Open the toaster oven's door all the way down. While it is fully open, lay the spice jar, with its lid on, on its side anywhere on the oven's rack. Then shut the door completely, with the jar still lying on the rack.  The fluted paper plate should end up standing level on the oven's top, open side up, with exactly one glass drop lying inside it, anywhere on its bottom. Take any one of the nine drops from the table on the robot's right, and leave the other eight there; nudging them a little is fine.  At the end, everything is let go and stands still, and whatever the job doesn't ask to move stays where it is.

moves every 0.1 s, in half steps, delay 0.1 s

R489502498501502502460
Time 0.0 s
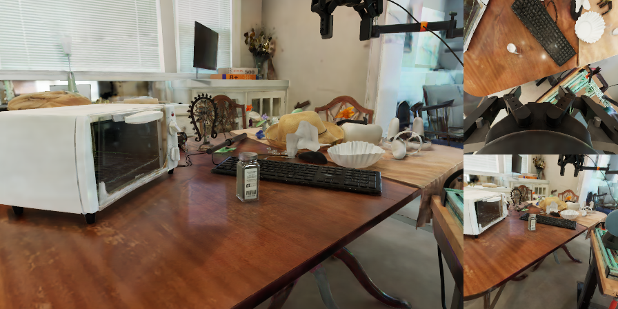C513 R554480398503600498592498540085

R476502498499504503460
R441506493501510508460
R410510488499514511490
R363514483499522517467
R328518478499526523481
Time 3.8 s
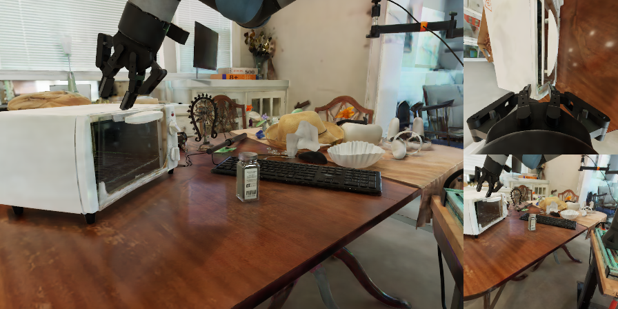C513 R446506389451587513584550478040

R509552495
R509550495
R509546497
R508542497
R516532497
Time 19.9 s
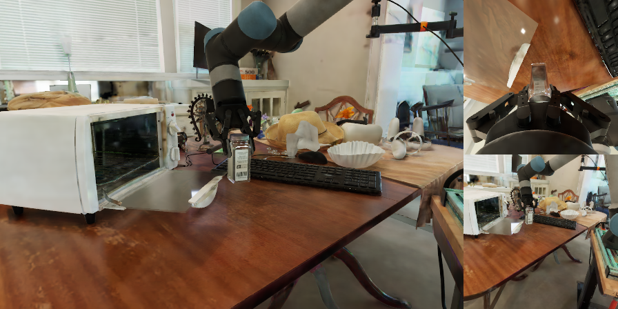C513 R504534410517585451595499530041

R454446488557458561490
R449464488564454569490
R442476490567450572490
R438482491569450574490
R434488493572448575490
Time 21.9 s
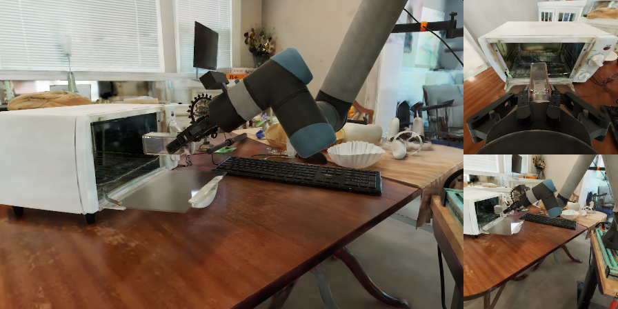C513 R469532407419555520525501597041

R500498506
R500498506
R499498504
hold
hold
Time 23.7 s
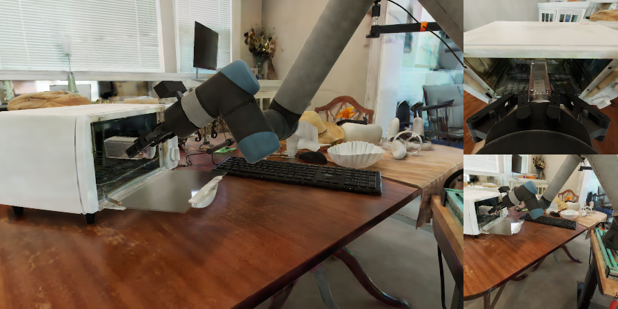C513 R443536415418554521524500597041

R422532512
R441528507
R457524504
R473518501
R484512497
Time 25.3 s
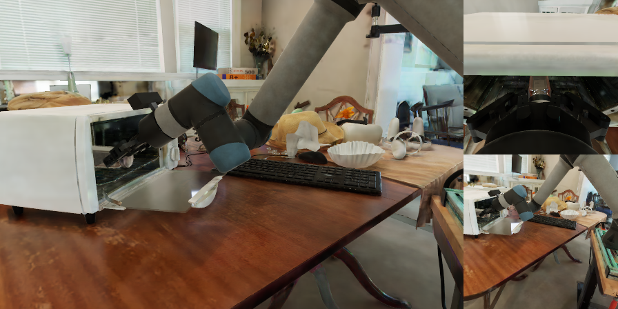C513 R430542417418554520524500597041

R512494498500502500529
R521490495500500500529
R550480485500500500525
R575470479500500500510
R615460465499500498500
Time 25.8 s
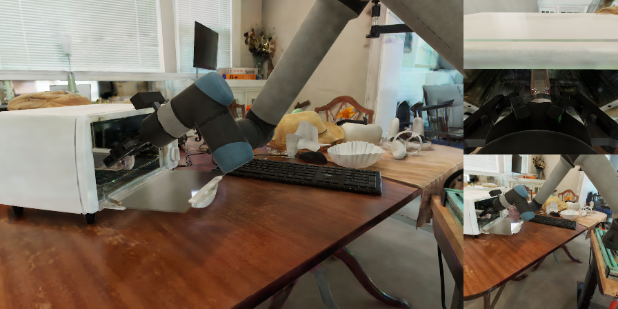C513 R433541417419554521525500597070

R647452455499500496500
R668454435497500492500
R677458419496500489500
R666470410497500486500
R651480405497500486500
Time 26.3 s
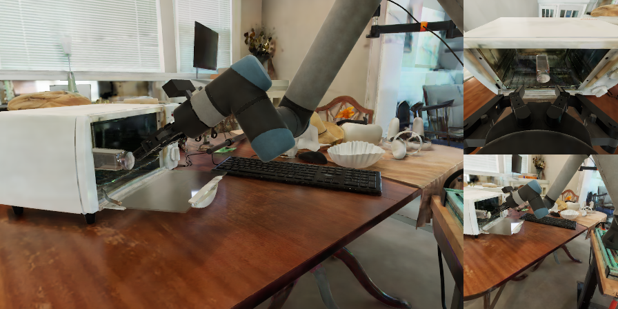C513 R454536409420557520525501597070

R625490413498500488500
R603496419499500490500
R576498436498500494500
R555500452
R536500469
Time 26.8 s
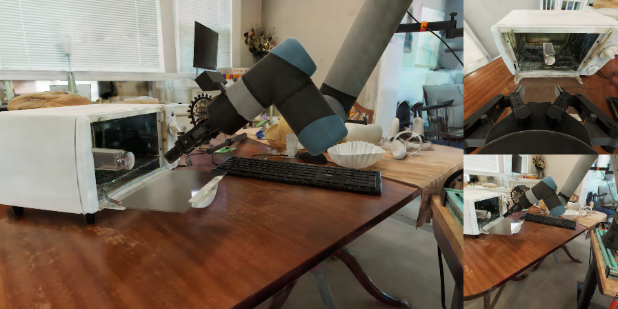C513 R472534396424562519525500597070

R521498480
R511498490
R504496494
R501496497
R501496497
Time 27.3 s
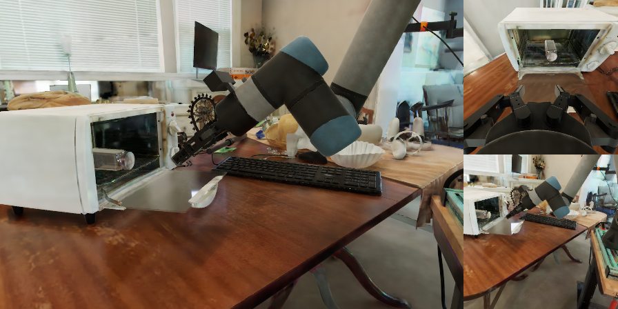C513 R476534393424562519525501597070

hold
hold
hold
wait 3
R504506494499500498460
R511508488499500498460
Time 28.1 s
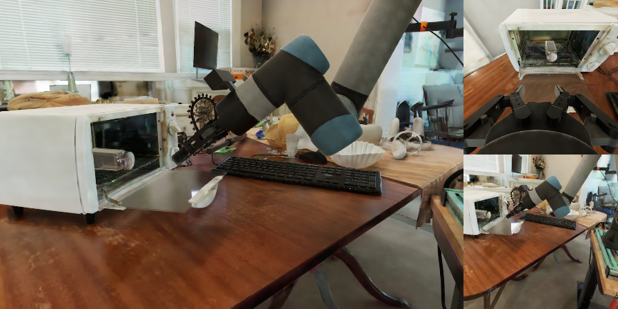C513 R476534393424562519525501597070

R528520470501500496460
R545528451500500494490
R567542429499498492460
R583556409497498492460
R580576412497498492470
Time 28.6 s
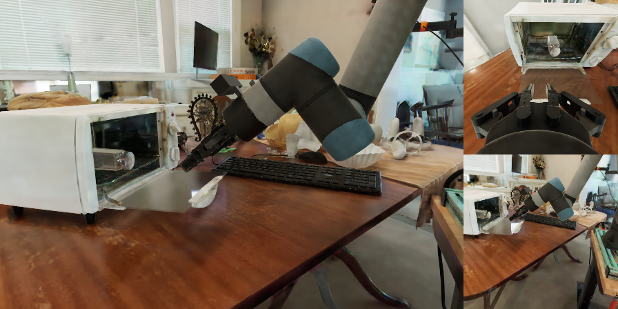C513 R481537388426564519525500597030

R573592416497500492470
R550600441498500494480
R527602461499500496493
R498584482
R473566496
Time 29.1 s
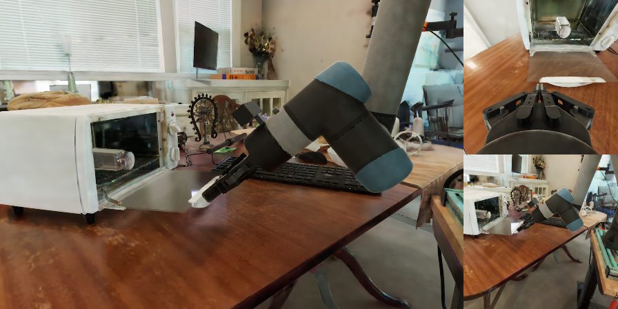C513 R490550377428567518524500597001

R460544505
R453528510
R461506509
R473488507
R481458506
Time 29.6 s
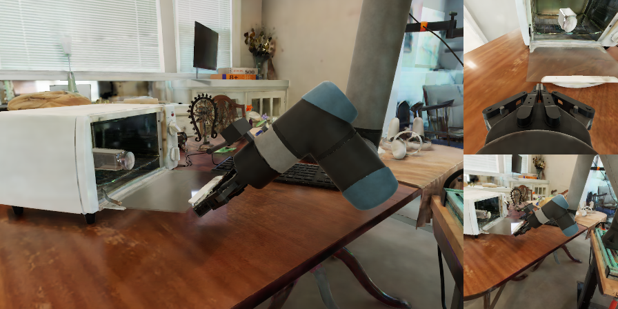C513 R485555377428567518524500597001

R485432505
R477400508
R468378511
R452368514
R438362517
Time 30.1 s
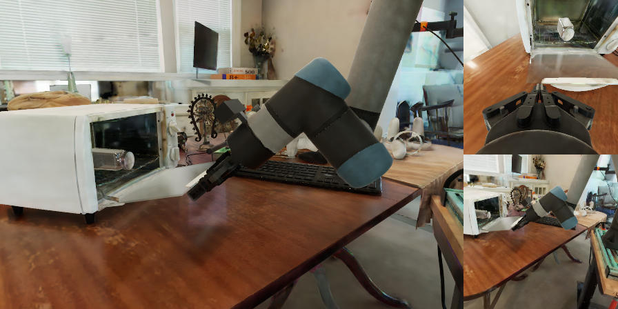C513 R482546378428568517524501597001

R422368520
R411374524
R397386526
R388398530
R381414530
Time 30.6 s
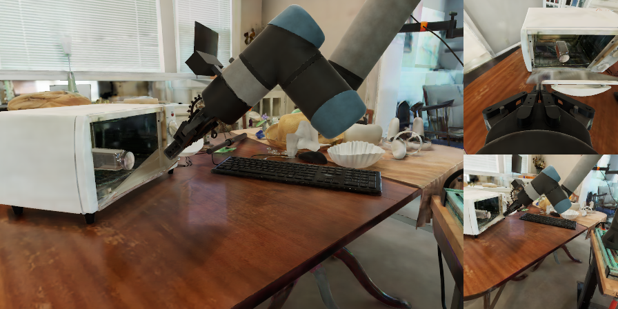C513 R471527381428567518524500597001

R379428530
R391444528
R403460524
R422474520
R440484516
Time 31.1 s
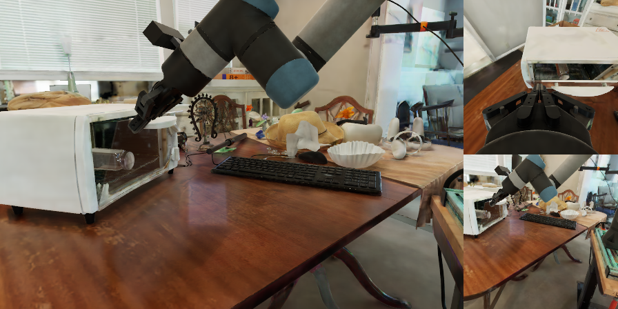C513 R455517385428567518524500597001

R453490512
R463494510
R475498506
R482500504
R489502504
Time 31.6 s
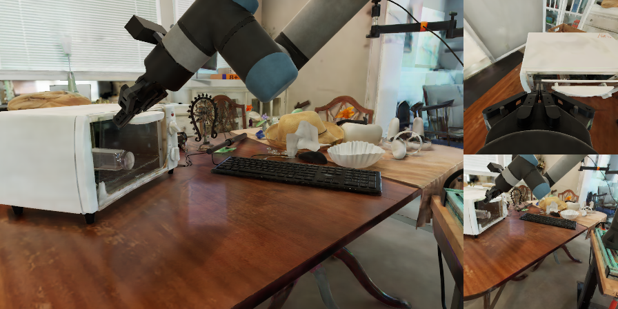C513 R448515387428567518524500597001

R492502503
R494502502
R496502501
R496504501
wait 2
R507494502499502498529
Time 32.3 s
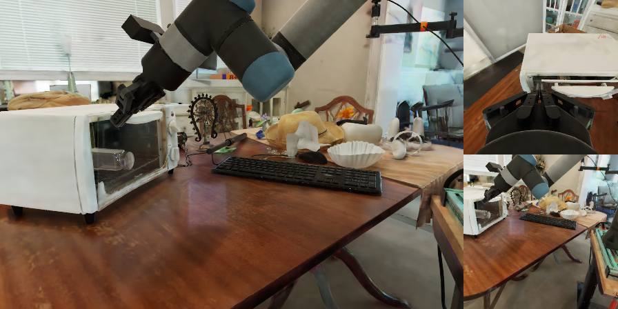C513 R447515387428567518524500597001

R516486503499504496529
R541462509494510489529
R566440514490514484529
R592436541484520478517
R611440566480526473500
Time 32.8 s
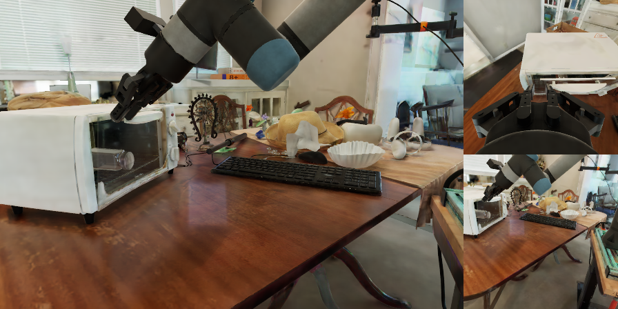C513 R450511387431570519527501596028

R621470609478530467500
R625500644475534464500
R625526669475536462500
R624542686475536462500
R625552694475536462500
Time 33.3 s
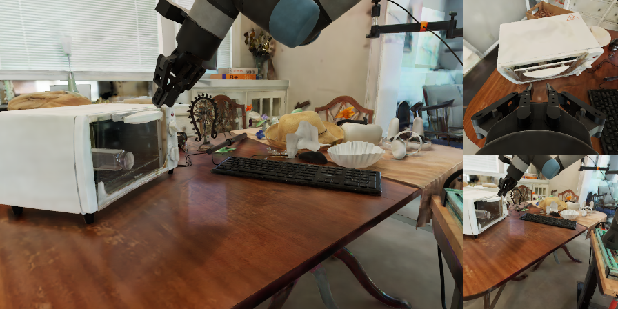C513 R467508404447582520542506590030

R622554697475536462500
R622556699473536463500
R622556699473536463500
R621558702473536463500
R621560702473536463500
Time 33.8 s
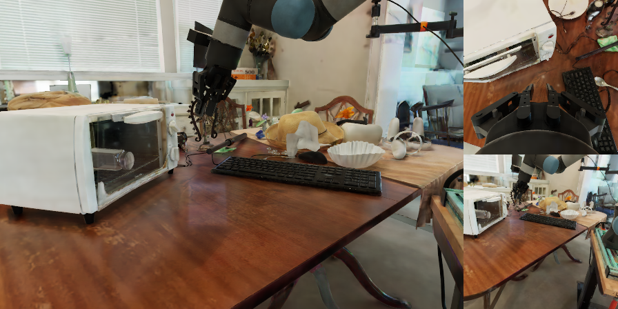C513 R485516433468593516560507580030

R621562702475536462500
R623564701475536462500
R622570699475534462500
R622576697475534462500
R618582692480526471500
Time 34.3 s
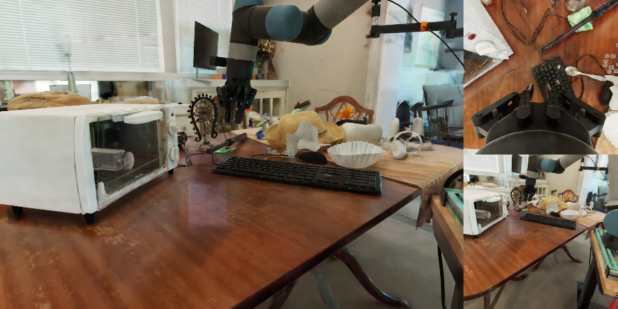C513 R502526463489599507574504567030

R615588689485520480500
R606588675492512488500
R597588662496506493500
R583578634
R570570614
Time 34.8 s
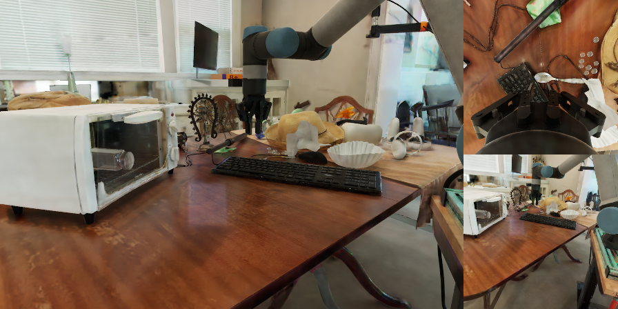C513 R518538490500600500581500559030

R554554585
R541542564
R527528542
R517518526
R511510515
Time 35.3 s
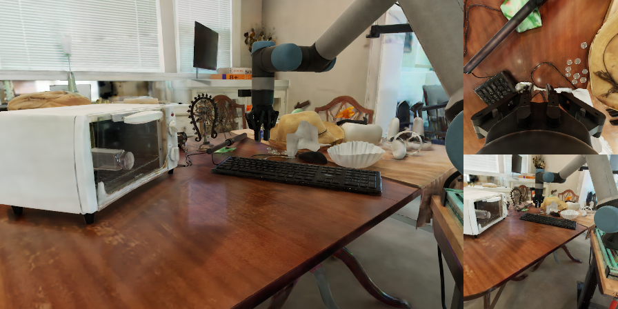C513 R525545502500600500581500559030

R508506510
R506504506
R503502503
hold
hold
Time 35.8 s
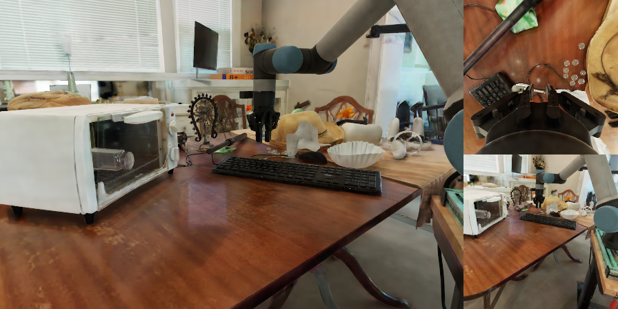C513 R526547504500600500581500559030

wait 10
R505500509
R510500518
R528506545
R543512572
R558522597
R567530612
R561548600
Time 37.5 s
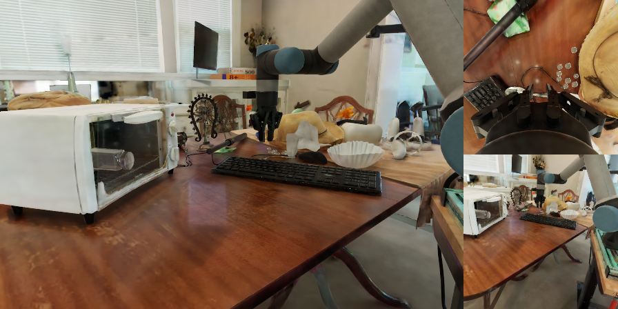C513 R530547510500600500581500559030

R553564583
R538566557
R525564538
R516552522
R511542513
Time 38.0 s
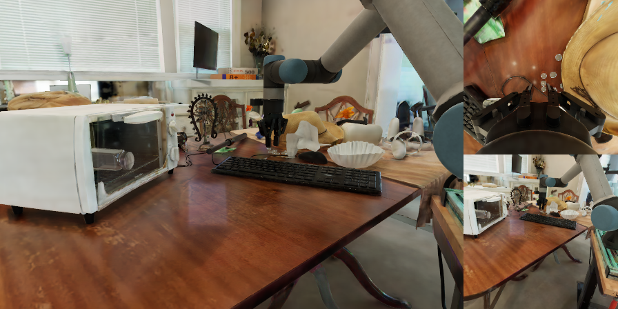C513 R536555521500600500581500559030

R508530510
R506522506
R506516504
R506512504
R505510503
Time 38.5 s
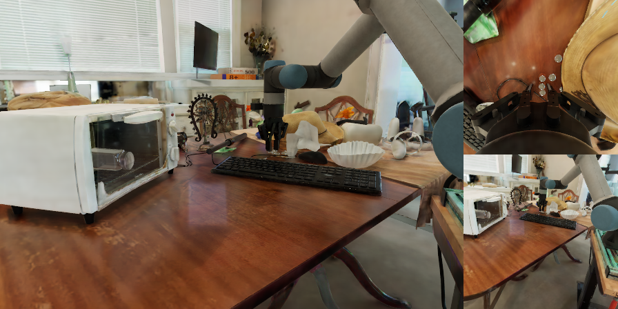C513 R537558522500600500581500559030

R507510502
R505508503
R505506503
R503504501
hold
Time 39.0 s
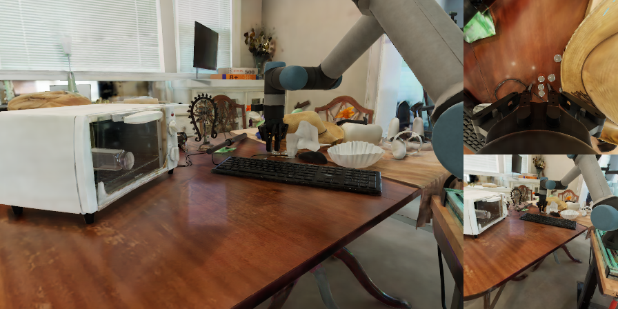C513 R537559522500600500581500559030

hold
hold
hold
R500498500500500500470
R500498500500500500470
R500498500500500500470
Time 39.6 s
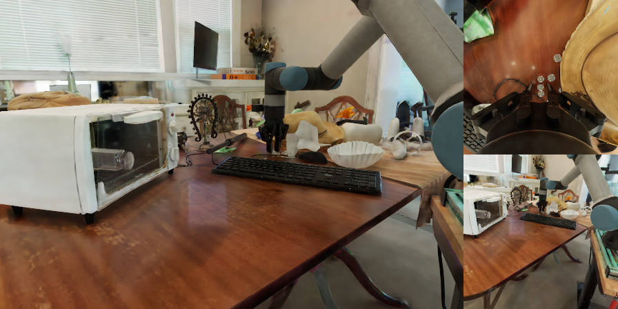C513 R537560523500600500581500559030

hold
R500498500500500500482
R500498500500500500490
R500498500500500500490
R498498501500500500490
hold
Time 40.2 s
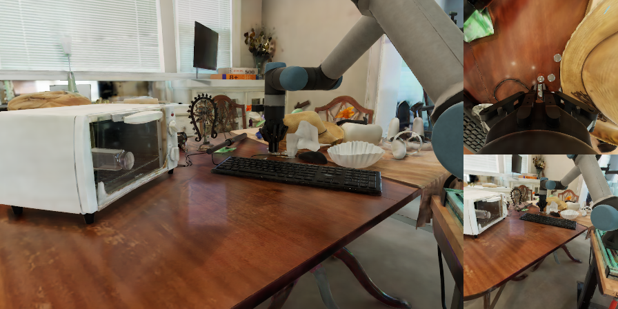C513 R537560522500600500581500559009

R500500500500500500492
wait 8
R499500498
hold
R499488498
R499478498
R500442500
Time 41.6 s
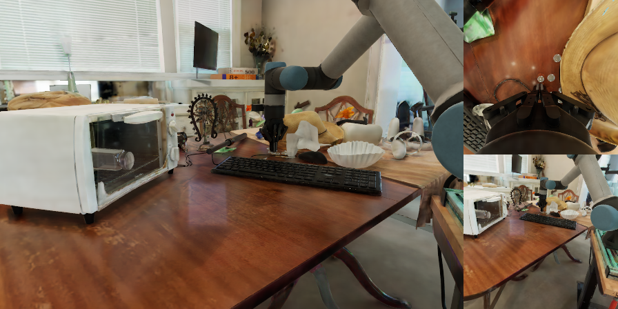C513 R538559522500600500581500559001

R498410501
R501360502
R501322502
R519302487
R536294475
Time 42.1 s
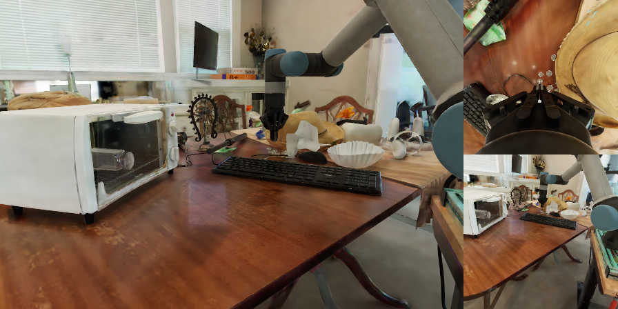C513 R538546522501600499581500559001

R573320446501484502499
R603346423501472502499
R634392398501460502499
R658428379501454502499
R671462368501452502499
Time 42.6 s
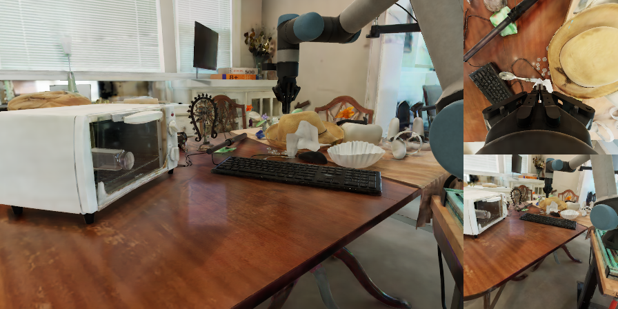C513 R549522514500600499575500566001

R679484361503452501499
R677508362503452501499
R673526363503452501499
R657544377503454501499
R640556389501456502499
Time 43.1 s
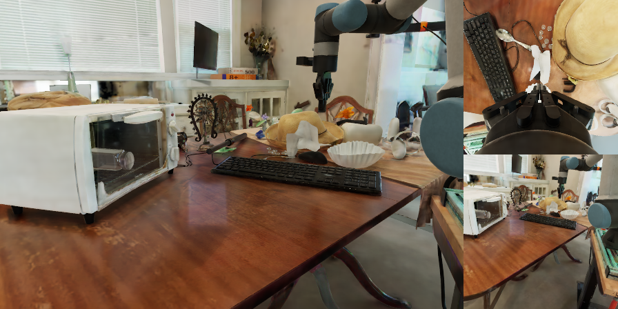C513 R575521494500600499556501583001

R613560409500462500499
R593560426500468500499
R566548446502476499499
R549538462502482499499
R530522477502488499499
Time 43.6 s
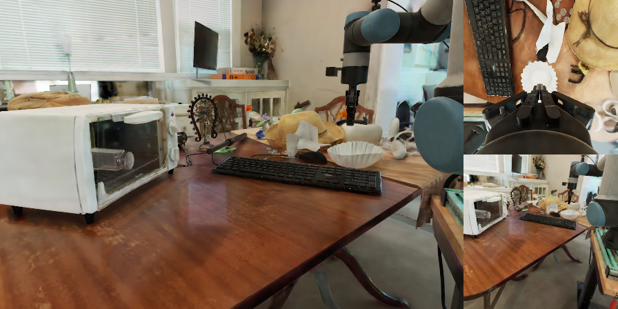C513 R592530480500600499539501592001

R517512488502494499499
R511504494
R506498498
R504496501
R503496501
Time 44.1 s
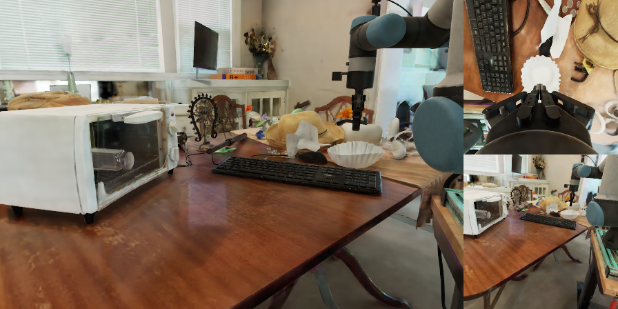C513 R595532478500600499536501593001

R503496501
R501496502
hold
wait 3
R492492507500502500529
R485486511500506500529
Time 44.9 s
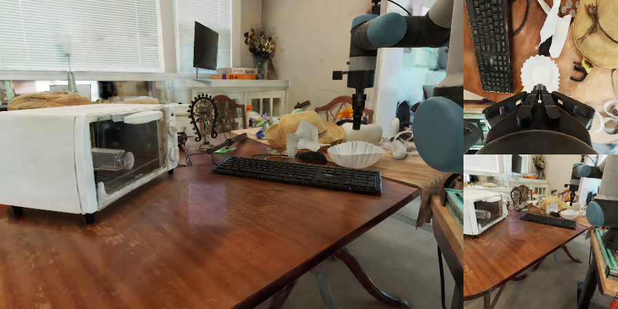C513 R595532478500600500536500593001

R460468531500514500529
R438454546498520501529
R402442573498530501517
R372432596498538501500
R344438614498544501500
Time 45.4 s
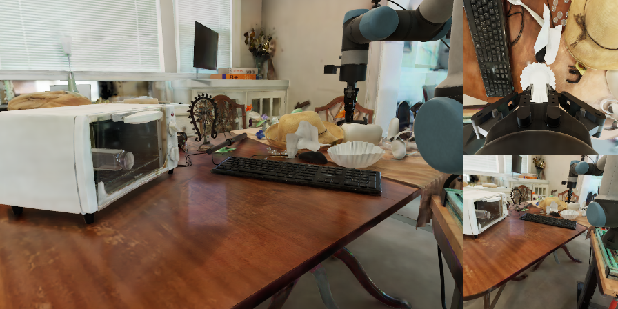C513 R589526484500600500544500590030

R325446627500548500500
R315464634500550500500
R308478639500550500500
R311504635500552500500
R315526632498554501500
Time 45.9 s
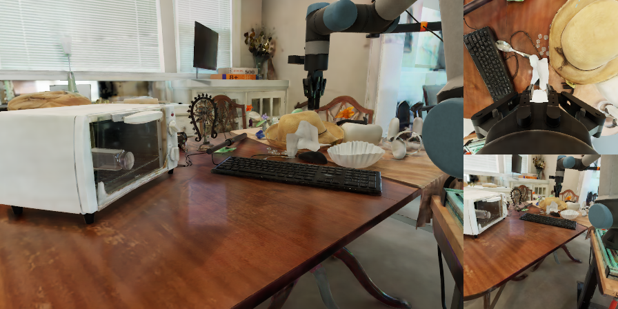C513 R564518503500600500564500577030

R340560613498546501500
R363590595498538501500
R397620569498524501500
R424640549500514500500
R451654529500506500500
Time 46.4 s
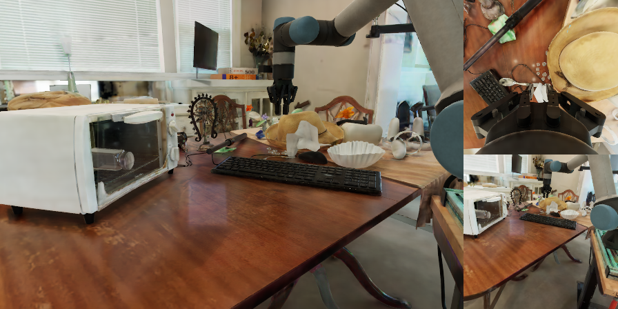C513 R543527520500600500580500560030

R469662515
R481654506
R489646499
R492622496
R494598494
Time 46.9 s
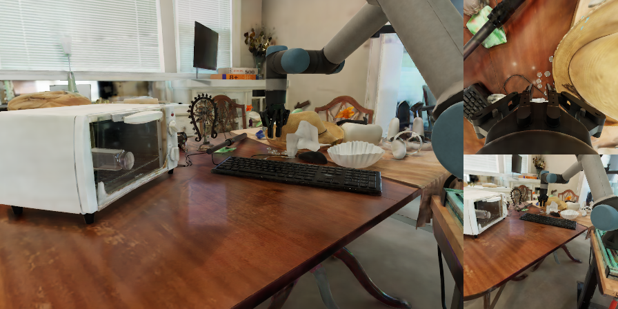C513 R538548523500600501581500559030

R494574494
R496556493
R496540493
R496528493
R496520493
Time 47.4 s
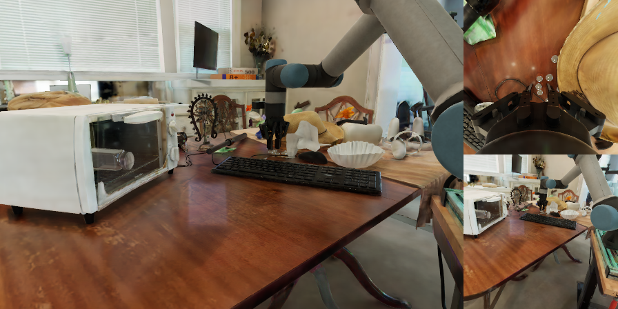C513 R538558523500600501581500559030

R496516493
R496512495
R497508497
R499504498
hold
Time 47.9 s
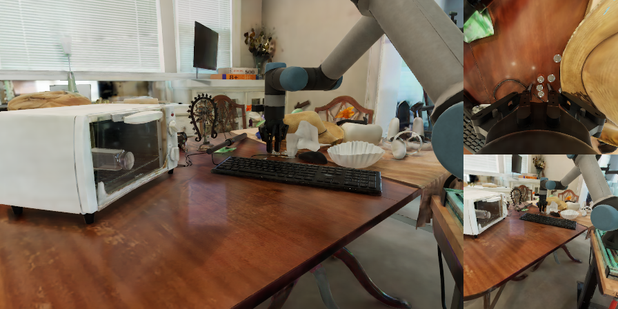C513 R537560523500600500581500559030

hold
hold
R500496500
hold
hold
hold
hold
R501496502
R501496502
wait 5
R501500502
R500502500
hold
hold
hold
hold
R500504500
R500506500
R500506500
R500506500
R501506497
R501506497
R501506497
R501506497
R500506500
